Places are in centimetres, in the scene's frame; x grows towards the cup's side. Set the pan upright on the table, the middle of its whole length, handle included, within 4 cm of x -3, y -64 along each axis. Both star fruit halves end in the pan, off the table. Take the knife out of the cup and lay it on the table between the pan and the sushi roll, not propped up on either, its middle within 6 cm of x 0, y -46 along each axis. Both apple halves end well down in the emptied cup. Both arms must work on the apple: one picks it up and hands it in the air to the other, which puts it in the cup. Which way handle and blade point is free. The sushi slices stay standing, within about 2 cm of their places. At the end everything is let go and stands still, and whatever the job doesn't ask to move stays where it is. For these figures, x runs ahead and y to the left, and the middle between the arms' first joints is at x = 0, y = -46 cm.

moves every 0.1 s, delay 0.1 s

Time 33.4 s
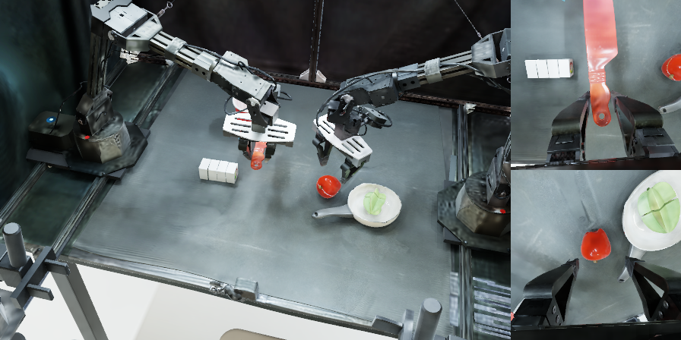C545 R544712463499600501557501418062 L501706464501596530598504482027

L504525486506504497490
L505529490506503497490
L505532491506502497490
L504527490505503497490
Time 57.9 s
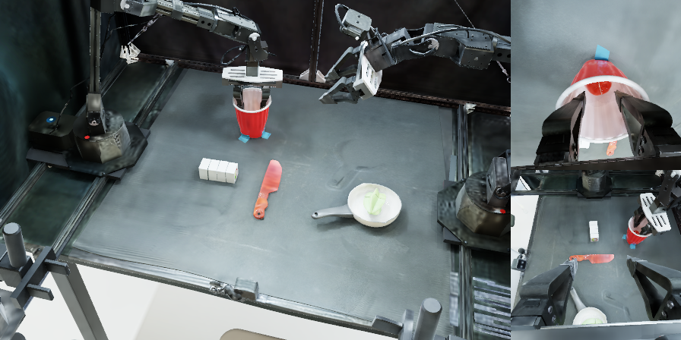C545 R533654467423561519523499597067 L496712521499600499600501496040

L502450500
L504442500
L505440500
L505446500
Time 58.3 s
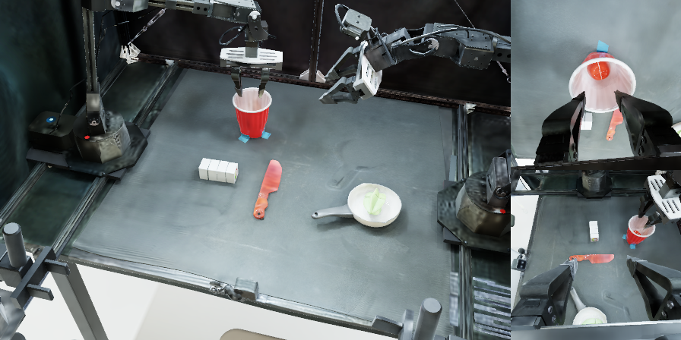C545 R533654467423561519523499597067 L495695521498600499600502496040

L504453500
L504470499
L504483499
L505491499
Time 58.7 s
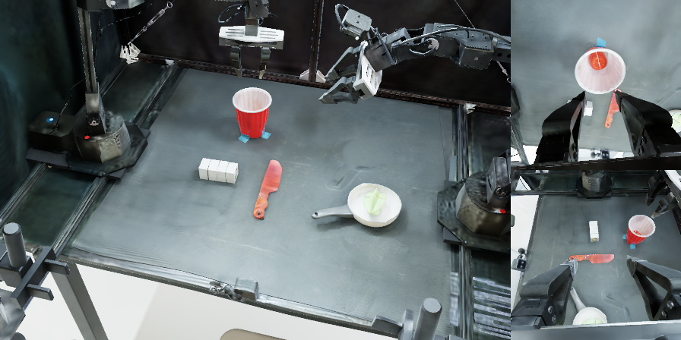C545 R533654467423561519523499597067 L495685521497600499600503496040

L505493499
L505494499
L503495499
L502497499
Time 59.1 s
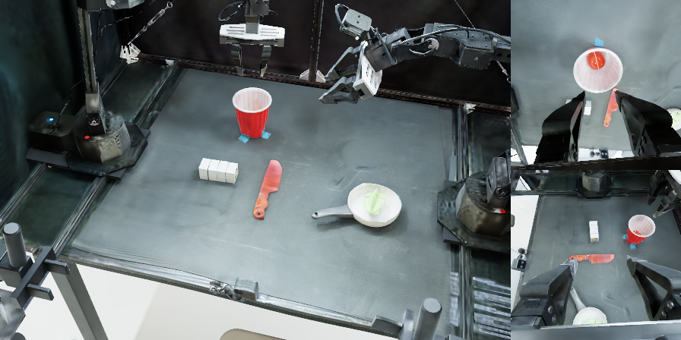C545 R533654467423561519523499597067 L496684521499600499600501496040

L501498499
hold
hold
hold
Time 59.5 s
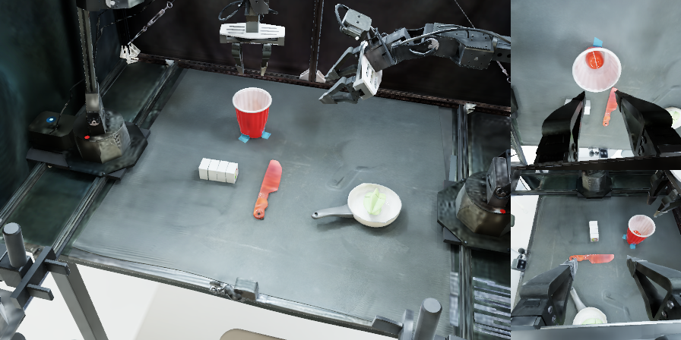C545 R533654467423561519523499597067 L496683521499600499600500496040

hold
hold
hold
hold
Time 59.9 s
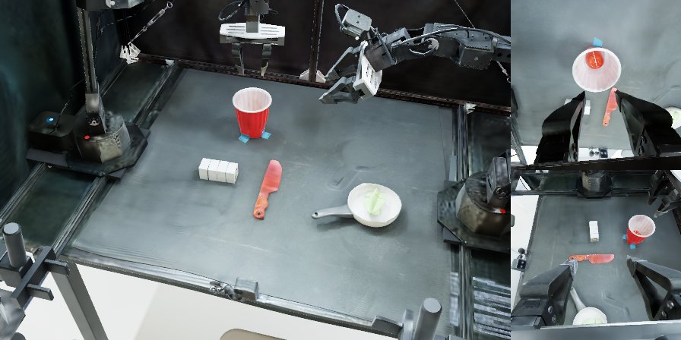C545 R533654467423561519523499597067 L496683521500600499600500496040

hold
hold
hold
hold
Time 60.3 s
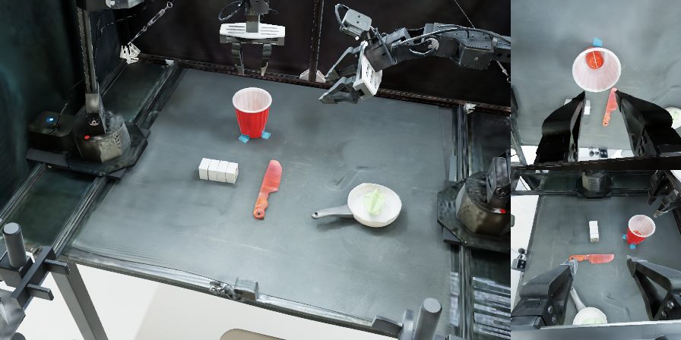C545 R533654467423561519523499597067 L496683521500600499600500496040

hold
hold
hold
hold
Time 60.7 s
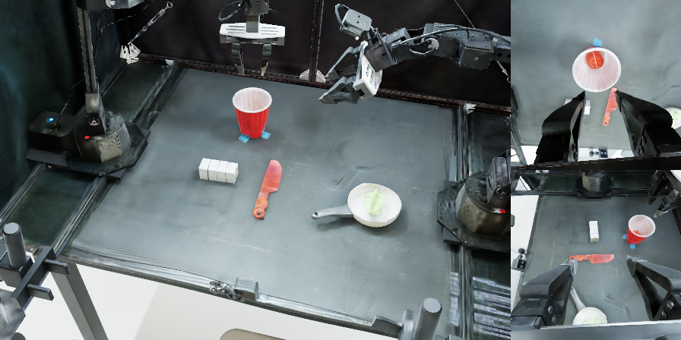C545 R533654467423561519523499597067 L496683521500600499600500496040

done
